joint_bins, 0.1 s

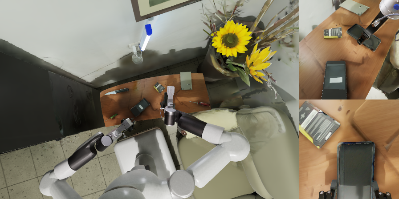R joints 68 72 -99 -115 133 7 -62, 374 -315 16, 32 -14 -94, -38 -92 1, 56. L joints -47 36 73 -116 -59 51 8, 337 -66 93, 27 -64 -72, -92 -39 0, 13. Camera 336 -197 1308, 8 -1 -100, -31 -95 -1

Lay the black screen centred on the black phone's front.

128 128 128 128 128 128 128 160 128 128 128 128 128 128 128 43
